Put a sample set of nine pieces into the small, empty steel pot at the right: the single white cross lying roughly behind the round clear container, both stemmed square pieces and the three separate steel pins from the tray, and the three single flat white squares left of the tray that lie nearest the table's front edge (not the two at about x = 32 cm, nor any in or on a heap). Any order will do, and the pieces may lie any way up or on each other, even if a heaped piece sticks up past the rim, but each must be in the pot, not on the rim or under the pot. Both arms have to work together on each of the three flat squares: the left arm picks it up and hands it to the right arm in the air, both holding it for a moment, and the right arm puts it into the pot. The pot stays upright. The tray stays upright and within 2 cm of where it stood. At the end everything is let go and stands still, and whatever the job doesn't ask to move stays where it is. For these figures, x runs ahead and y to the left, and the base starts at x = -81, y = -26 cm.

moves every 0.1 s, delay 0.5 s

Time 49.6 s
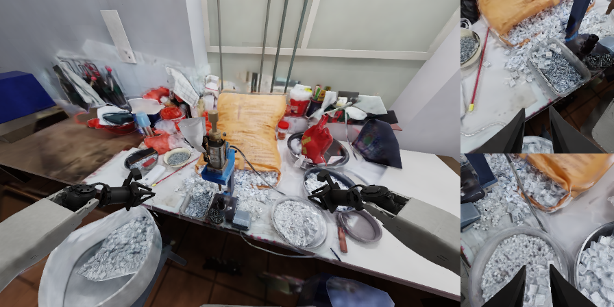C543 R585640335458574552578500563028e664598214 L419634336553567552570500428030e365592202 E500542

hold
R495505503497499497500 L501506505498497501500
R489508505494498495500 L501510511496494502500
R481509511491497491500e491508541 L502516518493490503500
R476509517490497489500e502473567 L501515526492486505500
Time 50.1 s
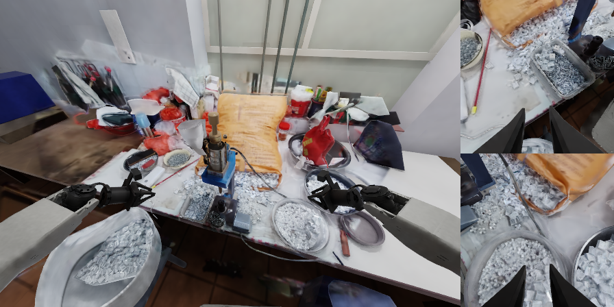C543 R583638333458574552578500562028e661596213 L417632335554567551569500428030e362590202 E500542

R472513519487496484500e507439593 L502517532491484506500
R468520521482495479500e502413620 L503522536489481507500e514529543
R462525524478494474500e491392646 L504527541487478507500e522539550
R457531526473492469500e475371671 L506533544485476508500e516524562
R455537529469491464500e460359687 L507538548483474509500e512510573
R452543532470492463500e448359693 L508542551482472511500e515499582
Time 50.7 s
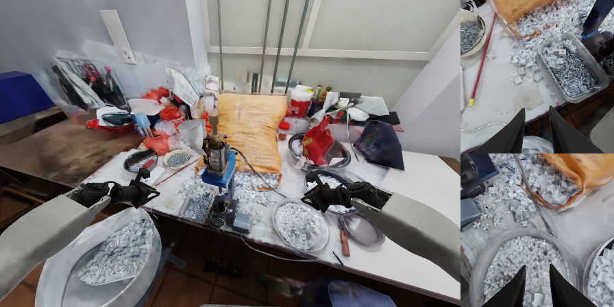C543 R576642333460581544576502565028e659598221 L418640341543574552578498438030e363593209 E500542

R461541531471492462500e446355686 L505536545483476510500e513485575
R470538530472493460500e446351679 L503531539485480510500e512474568
R482539531474493459500e446352672 L502528533487483509500e510467561
R492544531474493456500e445356664 L500529528489486509500e509466554
R500551530475493456500e443363657 L499532523490488508500e510468548
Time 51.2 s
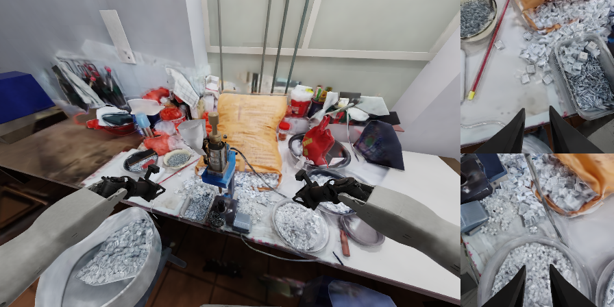C543 R566645335458583538573506568028e658594231 L419647349532580551588496453030e366596219 E500542

R502563532477493456500e436375654 L498542523491488508500e516478545
R516558530480494457500e447382638 L497526516495492506500e507476533
R519567533480494455500e440393634 L498530516495493505500e512485530
R526566532482494456500e444403623 L498521513497495503500e508489523
R532562532485495458500e449411611 L499508510499497501500e504490515
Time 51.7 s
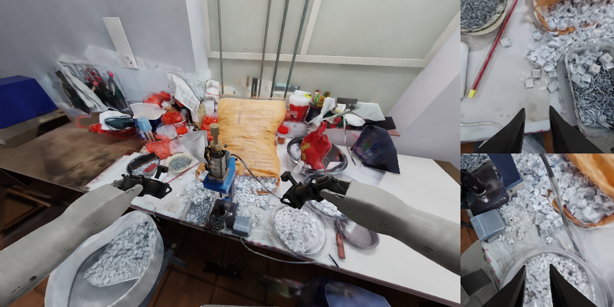C543 R559647334457586528570513570028e659591243 L425656353522585547593496464030e373596228 E500542

R536557534488496461500e454422599 L502494506e498491508
R540553535491496464500e460435587 L499488504e492493504
R542549533493497467500e467447574 L497491504e491499503
R537547532495498471500e463454566 L498504505499498501500e500502506
R535535531497498475500e466458555 L499507503e503500506
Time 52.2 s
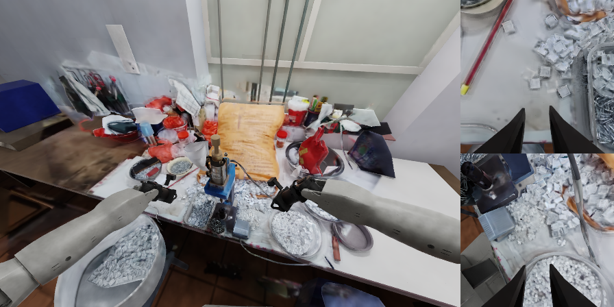C543 R546664335463592516569515571028e647592259 L419683360514589542596499472030e369603240 E500542

R528521531499499481500e473466543 L502508500e501498505
R520508526501499487500e481475529 L505501498
R510497519502499494500e490485516 L501496501
R500493511 L501495503
R500497503 L501497501
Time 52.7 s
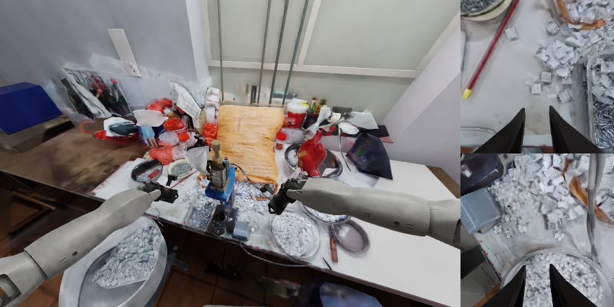C543 R551681340483598506569508572028e641584276 L418685364511590543597500474030e372602245 E500542

R501498501
hold
hold
hold
hold
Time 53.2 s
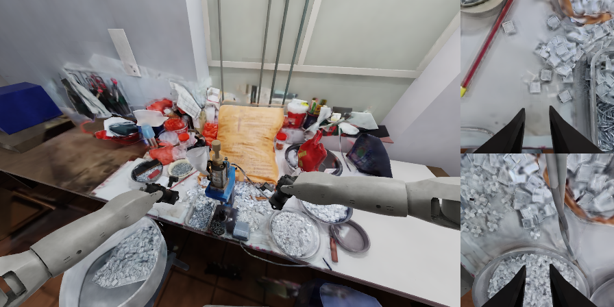C543 R556683347493600507568500573028e635577285 L420686363513590542596499473030e372602246 E500542

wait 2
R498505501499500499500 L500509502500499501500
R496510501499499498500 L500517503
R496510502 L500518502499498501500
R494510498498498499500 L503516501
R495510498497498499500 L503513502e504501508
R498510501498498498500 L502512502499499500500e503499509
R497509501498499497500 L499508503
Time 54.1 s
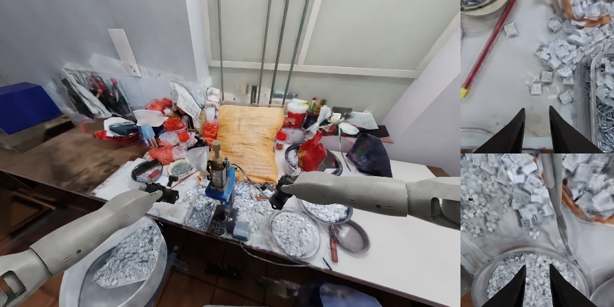C543 R557684348495600507569499572028e635578286 L419688364511590543597500474030e373602246 E500542

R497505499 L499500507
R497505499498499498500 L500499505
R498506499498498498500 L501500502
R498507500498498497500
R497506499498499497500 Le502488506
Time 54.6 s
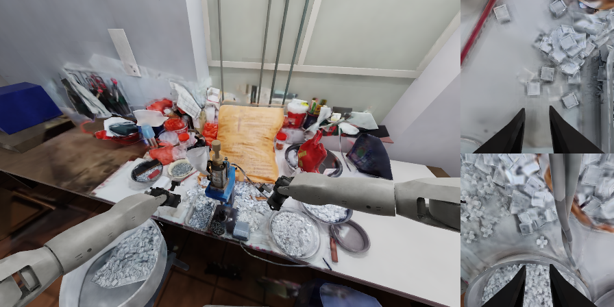C543 R555689348495600505567500575028e632581287 L420696363510591540597500475030e375604249 E500542

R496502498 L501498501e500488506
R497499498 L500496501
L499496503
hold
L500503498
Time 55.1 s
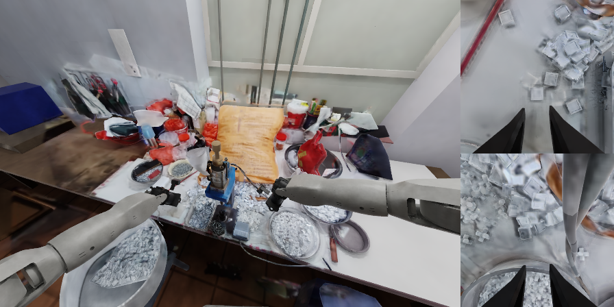C543 R554693349497600504565499576028e629582288 L419697365510590541597500476030e376605250 E500542

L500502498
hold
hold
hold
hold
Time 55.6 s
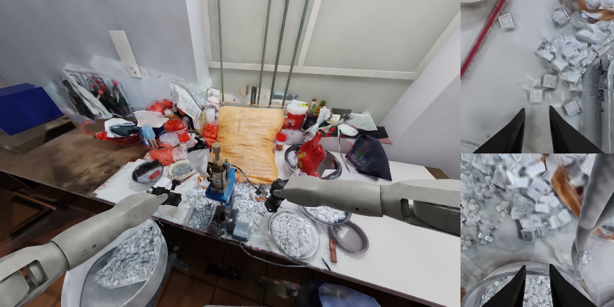C542 R556695346497600504565499576028e631584287 L424698363511590541597500476030e380605249 E500542

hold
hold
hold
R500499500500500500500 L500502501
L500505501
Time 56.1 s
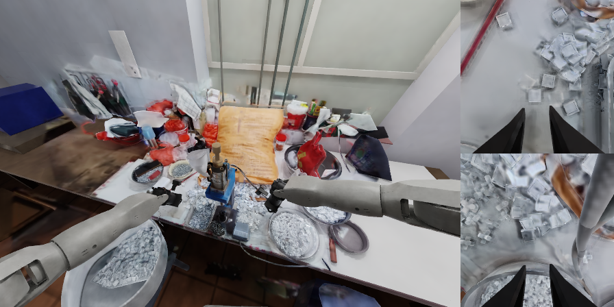C542 R556695346497600503565500576028e631585287 L424698363510590542597500476030e380605249 E500542

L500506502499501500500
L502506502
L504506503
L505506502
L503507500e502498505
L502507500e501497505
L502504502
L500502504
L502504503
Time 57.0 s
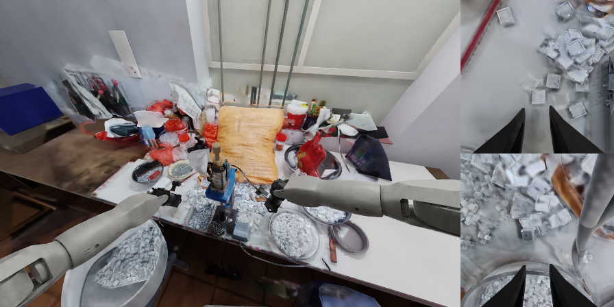C542 R556695346497600503565500576028e631585287 L423701364510591541597500476030e381605250 E500542

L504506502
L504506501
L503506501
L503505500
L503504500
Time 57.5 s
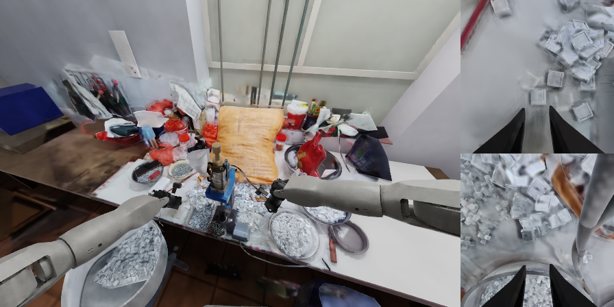C542 R556695346497600503565500576028e631585287 L422705363510591540597500476030e381606251 E500542

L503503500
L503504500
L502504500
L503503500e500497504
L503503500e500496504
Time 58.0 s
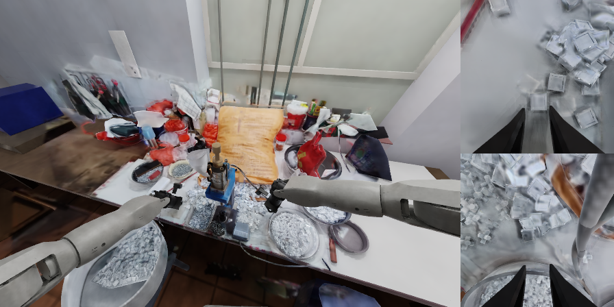C542 R556695346497600503565500576028e631585287 L423707364510591541597500476030e382607252 E500542

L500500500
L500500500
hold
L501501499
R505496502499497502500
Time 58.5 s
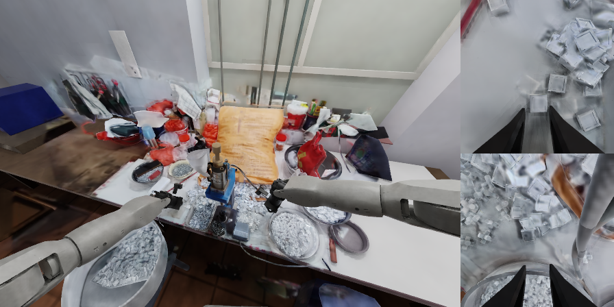C542 R556695346497600503565500576028e631585287 L423708364510591541597500475030e383607252 E500542

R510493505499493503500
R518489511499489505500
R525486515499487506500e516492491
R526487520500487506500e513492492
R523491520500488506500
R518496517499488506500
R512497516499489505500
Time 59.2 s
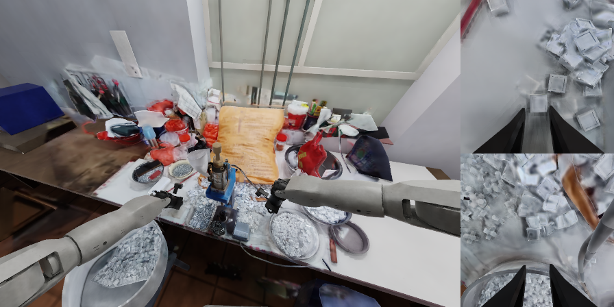C542 R557695345491600499556506583028e633584286 L423708364511591541597500475030e383606253 E500542

R507497513500494503500
R504498511500495503500e499511496
R502499509500494503500e499514494
R504504507500495503500
R507509498498496502500
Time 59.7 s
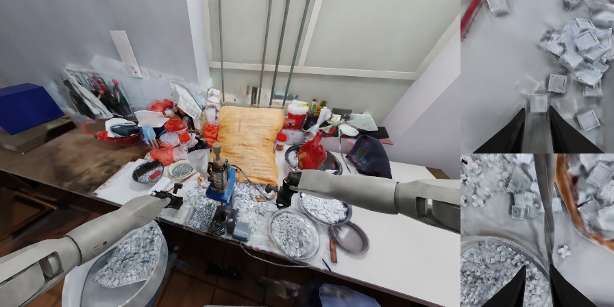C542 R569693352482598493536513592028e636582284 L423708364511591541597500475030e383606253 E500542

R504505502499496502500e498513495
R504500507499495502500e497515494
R503503505499496502500
R504506499
R500503499
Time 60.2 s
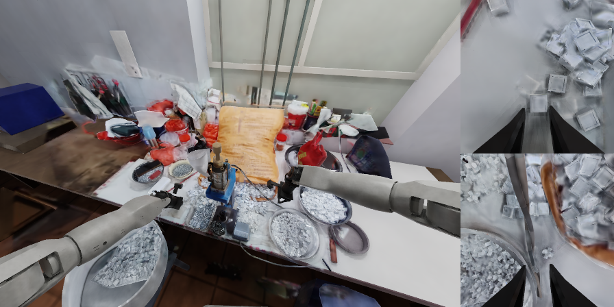C542 R571692356478597492527514595028e635585283 L423708364511591541597500475030e383606253 E500542

R498498500e499506496
R497497501e500506496
R499501498
R500502497
hold
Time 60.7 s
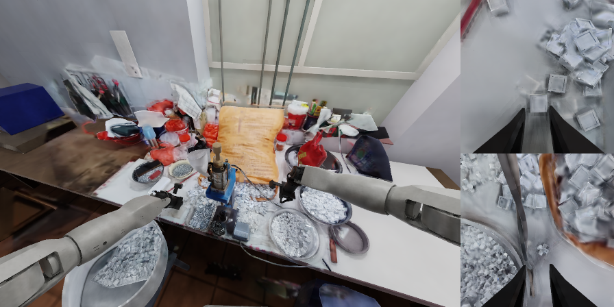C542 R573693359477597490522516596028e634589282 L423708364511591541597500475030e383606253 E500542

R499496502
R499497502
hold
hold
hold
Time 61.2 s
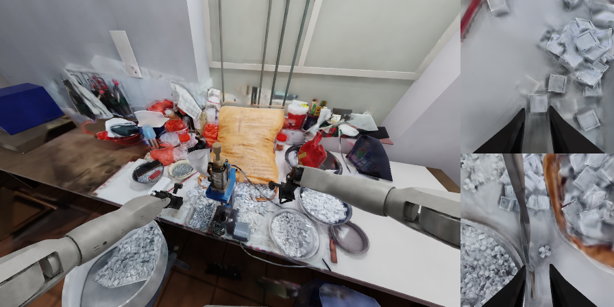C542 R573694358477597489521516596028e634591281 L423708364511591541597500475030e383606253 E500542

hold
hold
hold
R500501500500496501500
R501502500500494501500
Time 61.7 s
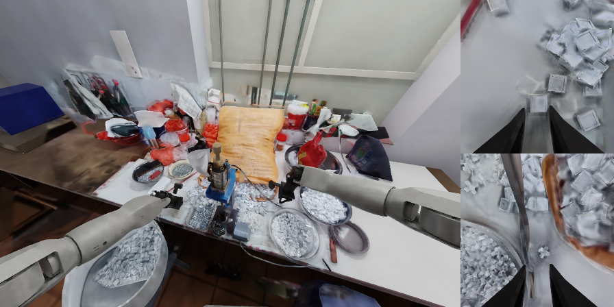C542 R572693358477597489521516596028e634591281 L423708364511591541597500475030e383606253 E500542

R501503502501492501500
R500503501501492500500e495513495
R498503501501492500500e494516494
R498506499500493502500
R500511492498492501500
R501509496499492500500
R499504501501492501500e494508499
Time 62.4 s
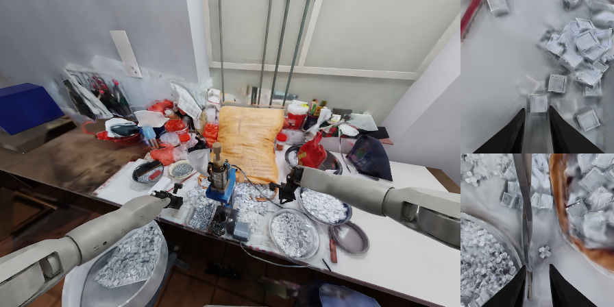C542 R574694358478597487512515598028e633592282 L423708364511591541597500475030e383606253 E500542

R498502502501492501500e494509498
R498504500500492501500
R500508496499492500500
R499507498500492501500
R499504500500492501500
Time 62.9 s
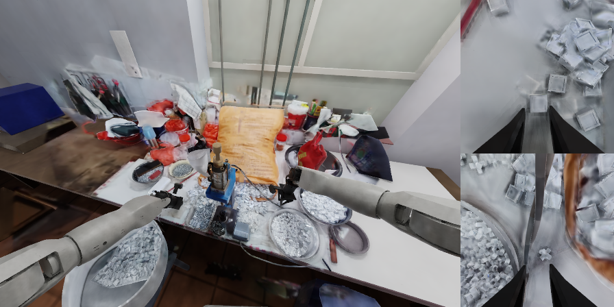C542 R574697358479596485498515599028e631596281 L423708364511591541597500475030e383606253 E500542

R500504501500492501500
R500504501500492500500e493507499
R499503501501492500500e494508498
R497504499500493501500
R498505496499496501500
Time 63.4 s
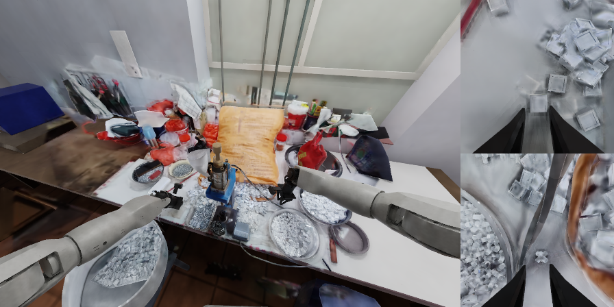C542 R573699359479596482485515598028e628598282 L423708364511591541597500475030e383606253 E500542

R500503498
hold
hold
hold
R499502500500498500500
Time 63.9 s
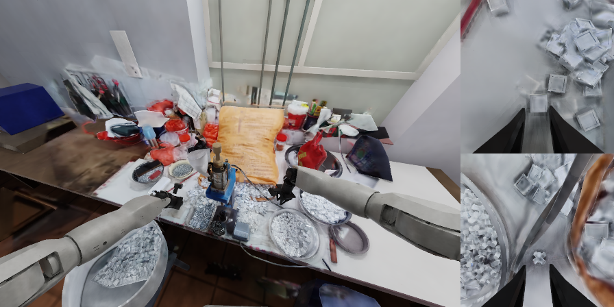C542 R573701359481596480473514595028e626600282 L423708364511591541597500475030e383606253 E500542

R498504500
R498506500501497500500
R496507500501497501500
R497506499
R499505499
R500504499
R500503500
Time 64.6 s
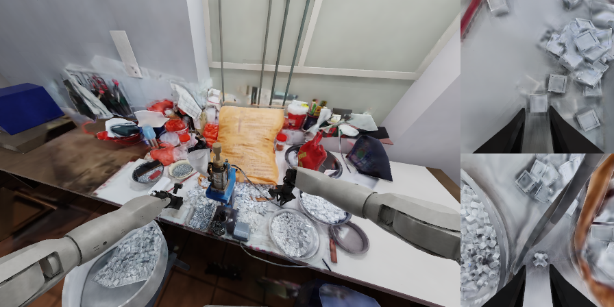C542 R573702359481596480471514595028e625601282 L423708364511591541597500475030e383606253 E500542

R499503500
R499503499
R499504499
R499504499e496506498
R499504500e496506498
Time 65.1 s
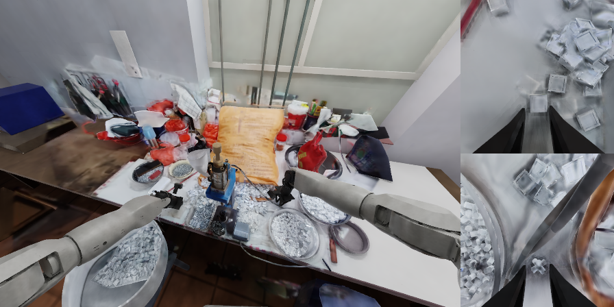C542 R573704359481596480470514594028e623602282 L423708364511591541597500475030e383606253 E500542

R498505497
R499502498
hold
hold
hold
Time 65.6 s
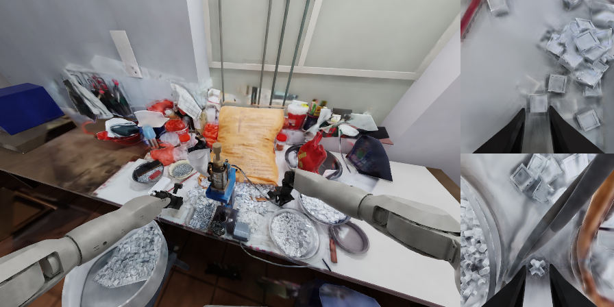C542 R573706360481596481470513594028e622603282 L423708364511591541597500475030e383606253 E500542

R500499500500500500472 L500500499500500500470
R499499500500500500472 L500500499500500500470
R499499500500500500483 L502500499499500500482
R500499500500500500483 L503500499499500500482
R500499500500500499483 L503500499500500500482
L503500499
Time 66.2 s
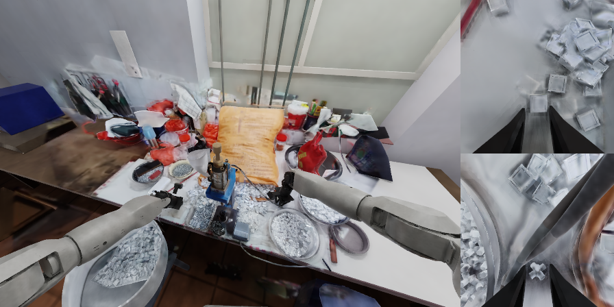C542 R573707359481596480470513594019e622604282 L422708365510590542597501476019e383606253 E500542

L502500499
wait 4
R501490500 L501492500
R501481500 L501485500
R499471500 L500475500
R502462504 L496467502
R504465505 L490469504
R502471505 L490473506
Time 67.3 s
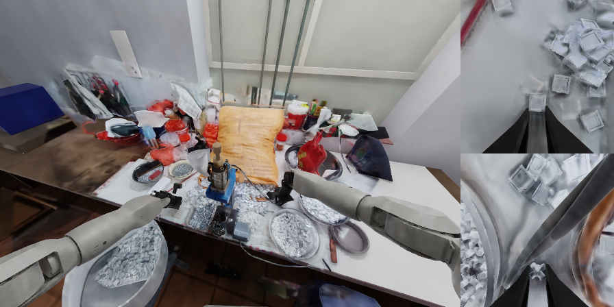C542 R572707359482596480470514594019e623603282 L422708365509591541597501476019e382605253 E500542

R501484503 L493483504
R499492501 L496490502
R500496501 L495494503
R499497501 L494494503
R499497501 L495494503
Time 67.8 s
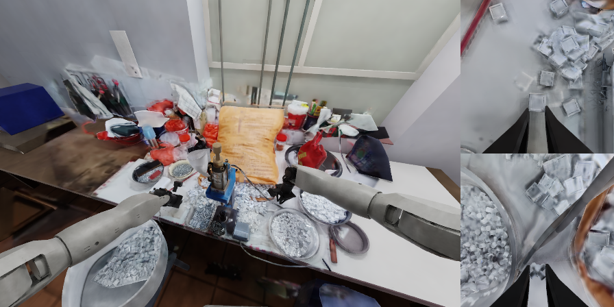C542 R573694358483596480469514594019e628599281 L424699363510591540597500475019e379603251 E500542

R499497501 L495495503
L495495502
L497496502
L498497501
L500498501
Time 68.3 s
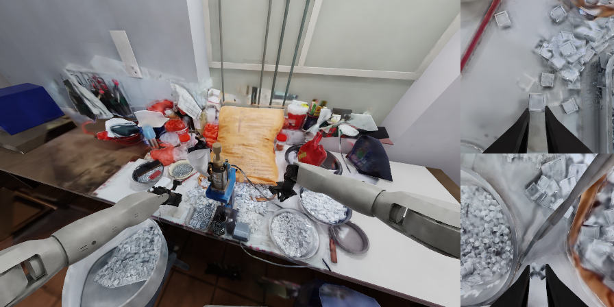C542 R573693359482596480469514594019e629598281 L424698363511591540597499475019e379602251 E500542

hold
hold
hold
R502496494500503502490 L504496494501504499490
R504493487500507503490 L508493488502508498490
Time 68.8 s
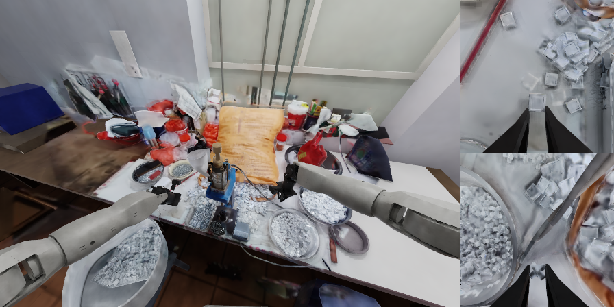C542 R572692359482596480469514594019e631598280 L423697364510591541597500476019e377600250 E500542

R509490477501513505490 L511489479504513496490
R516491469501517505490 L511489472504516496490
R520491462500518505490 L511488468505517496490
R522493462500518505490 L511488468505517496490
R515496474500511503490 L506492478503511497490
R517497474501511502490 L506493480502510497490
R518495473502514503490 L510491478504513496490
R512493472501511505490 L513491479503512496490
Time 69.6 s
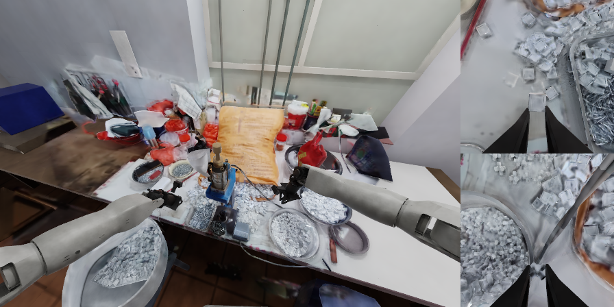C542 R573686349469594488490510599019e641596270 L430691355526587543589496454019e372595246 E500542

R526502470500511502490 L507493478502510498490
R529503471502513501490 L508493479503511497490
R524500467501512503490 L510491477503512496490
R529502467501512502490e521486458 L509493477503511497490
R532503469502512502490e520484459 L509493478503511497490
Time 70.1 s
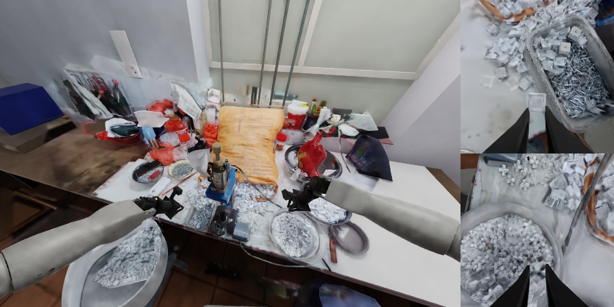C542 R578681337459591498511507599019e655593253 L437686344542581540576493435019e367588240 E500542

R532504466502513502490e520479459 L510492478503512497490
R524505470500508501490 L506495484502508498490
R525506473500508501490 L508495484502508498490
R524501477502510503490 L512494481503510497490
R527499473503511503490 L515492477503512496490
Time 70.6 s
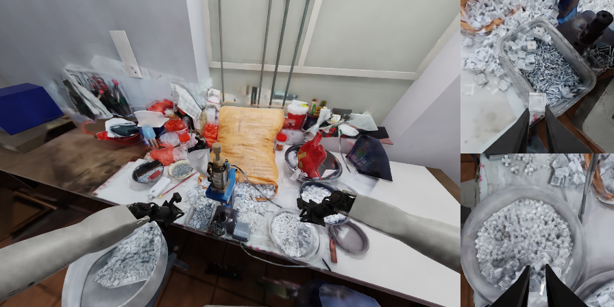C542 R590681326457589512531502595019e664587236 L441682335553577536561494421019e364584236 E500542

R527503477501508500490 L509496483501508497490
R527503479501508501490 L511496485502508498490
R527502480502510503490 L517493482503510497490
R531501477503511503490 L522492477503512495490
R528504479500508500490 L514496483501508497490
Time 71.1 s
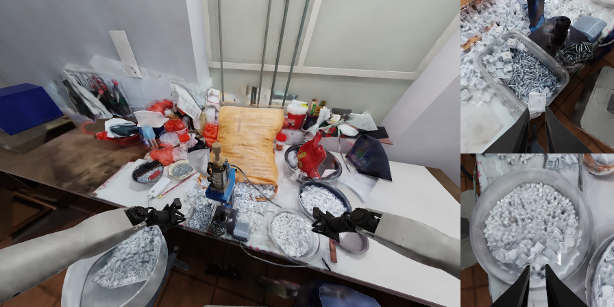C542 R600681314455586523547501588019e670578222 L447678327563572529546495411019e363581233 E500542

R529504484501508501490 L517497485501507497490
R531502490503509503490 L526495484503509496490
R538502490503511503490 L535493480503511495490
R534505489501508500490 L526497484501507496490e504510499
R532506496501507500490 L529498488501505496490e505514500
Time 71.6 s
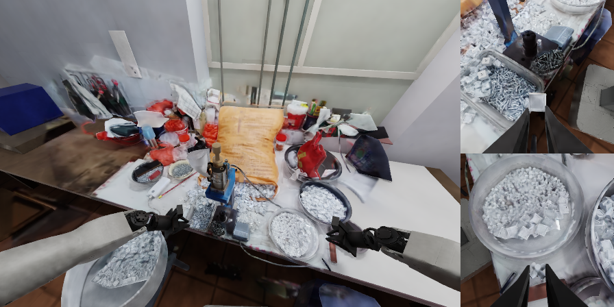C542 R613683304457584533561500580019e674567213 L454675319571567522532497405019e362580232 E500542

R533505505501508501490 L533501487501505496490
R537507508501510501490 L540501485500506496490
R529506504500507500490 L532499490500504496490
R526507507499506499490 L531499494500503496490
R527508513498507499490 L534501495500502497490
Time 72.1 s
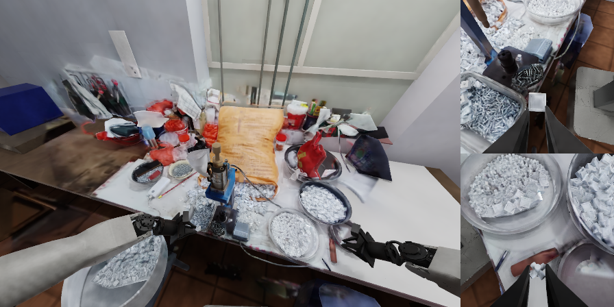C542 R626683301458580542571500570019e675560209 L465673314576563516520500402019e363583233 E500542

R533510519498508498490 L539502495500502497490
R524507514499505498490 L532501494500502497490
R520504517500505499490 L533500494500502496490
R520505518498506499490 L534501495500502497490
R526508522498507498490 L538502495500502497490
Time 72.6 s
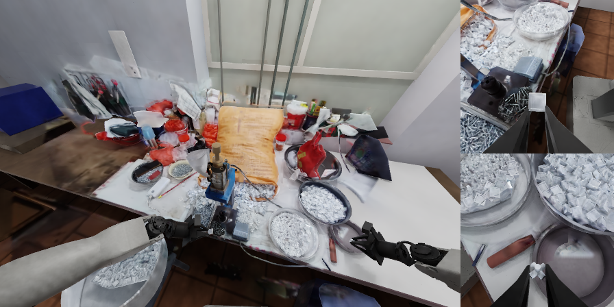C542 R640687305463580547580501560019e675561209 L479672310580558512515500401019e367590235 E500542

R518504517499504498490 L532501495500502497490
R513503513499503499490 L531501495500502497490e515521504
R510503509 L533502496500502497490e517523504
R513503511499503499490 L539503494499502497490
R509502508 L532502493499502497490
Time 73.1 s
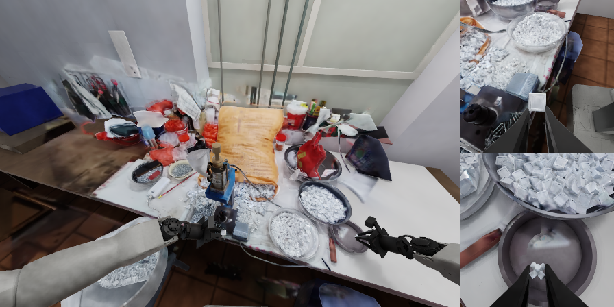C542 R652691312470583548586501552019e674566211 L496673308584554510512500401019e372598239 E500542

R505500505 L531500496500501497490
R502499502 L532501497501501497490
R502499501 L538503496500502497490
R502499501 L532501494500502497490
R502499501 L530499496500502497490
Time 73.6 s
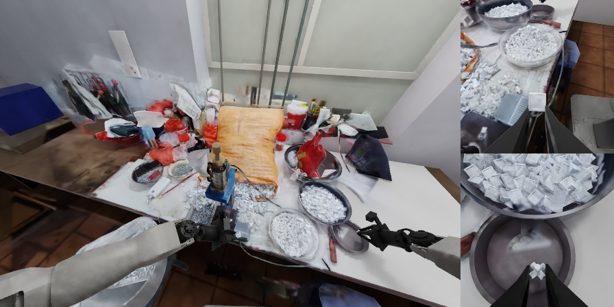C542 R658692317473584548588501548019e674569214 L512673306587549508509499400019e380608243 E500542

R501499501 L525501498
L524502498500501498490e518516502
L524500496e517515501
L520501495
L511502497
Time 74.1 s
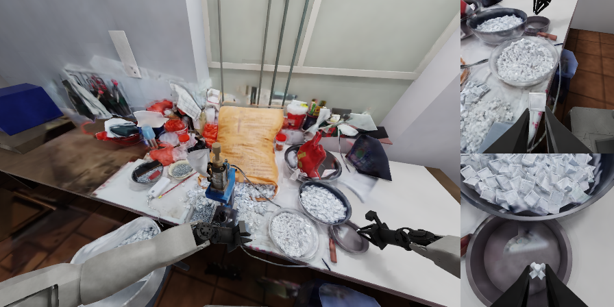C542 R658692317473584548588501548019e673570214 L526673305589545506507500400019e388616246 E500542

L508501499500500499490
L508502498
L509502498
L510501497500501499490
L510501497
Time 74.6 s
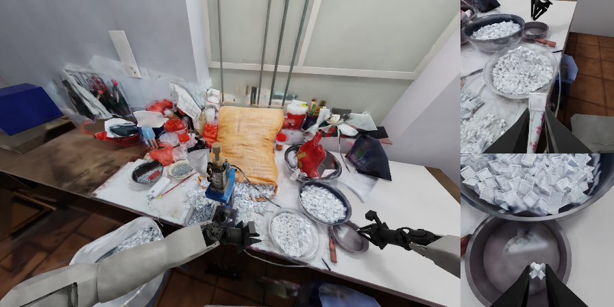C542 R658692317473584548588501548019e673570214 L534673304590544506507500400019e394621248 E500542

L509501498
L508501498
L505501498
L502502498
L500502498
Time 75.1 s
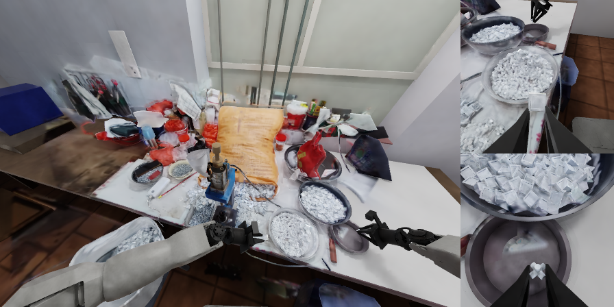C542 R658692317473584548588501548019e673570214 L537673304590543506507500400019e396623248 E500542

L500502499
L501501499
hold
hold
hold
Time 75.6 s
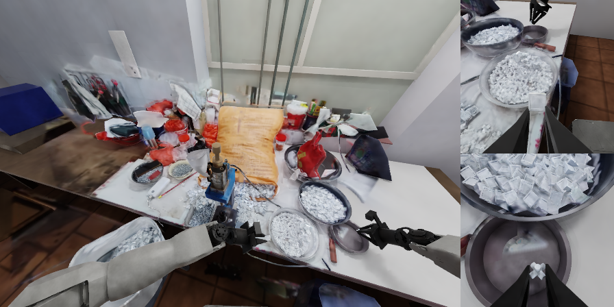C542 R658692317473584548588501548019e673570214 L539673304590542506506500400019e397624249 E500542

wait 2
R500501502
R498503503
R498505504
R496505504
R497505504
R497504504
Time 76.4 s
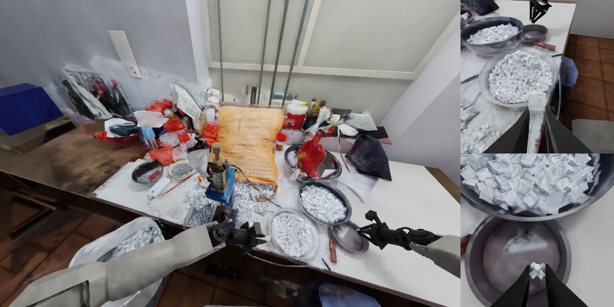C542 R658693317474584548588501548019e673571214 L539674304590543506506500400019e397624249 E500542

R498505504
R498505504
R498505504
R497504504500501499490
R497505504
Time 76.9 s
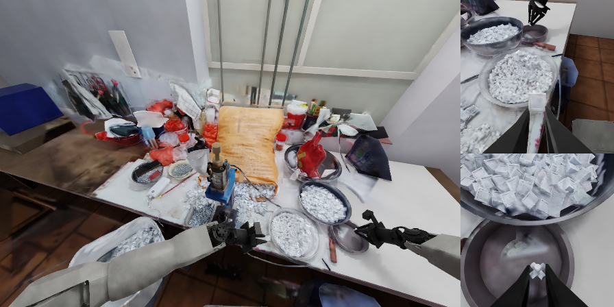C542 R657695319473584548588501548019e673573216 L539674304590543506506500400019e397624249 E500542

R497504505
R498505503
R499506501
R500504500
R500504500
